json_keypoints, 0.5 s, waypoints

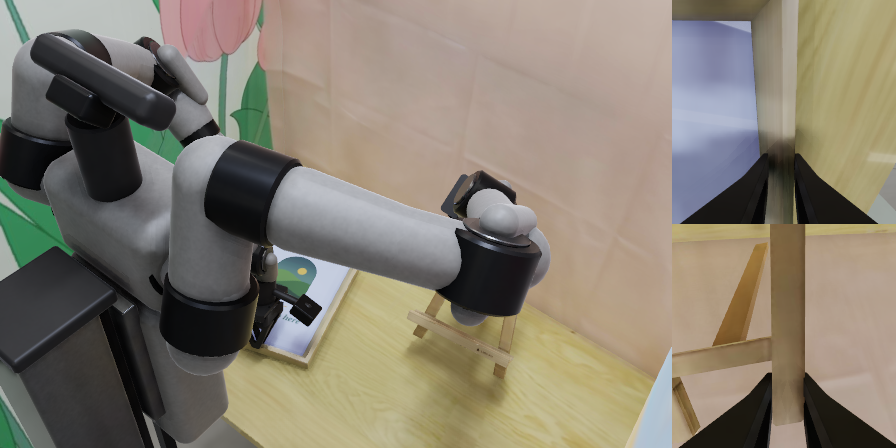R 496 -194 274, 64 16 -75, -6 99 16, 18. L 207 56 30, -26 -13 -96, -91 -29 29, 16. Camera -323 -573 1097, 55 46 -69, 65 -76 0
{"right": {"points": [418.3, -213.2, 363.7, 496.7, -212.9, 270.9, 494.4, -175.5, 276.9]}, "left": {"points": [238.2, 71.7, 144.7, 190.8, 50.6, 35.0, 223.7, 61.1, 24.7]}}

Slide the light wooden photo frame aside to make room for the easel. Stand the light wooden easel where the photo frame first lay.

{"right": {"points": [412.7, -32.2, 363.2, 482.6, 2.1, 271.4, 474.9, 20.4, 274.5]}, "left": {"points": [190.6, -47.3, 145.9, 145.4, -57.2, 34.7, 164.5, -56.2, 28.7]}}
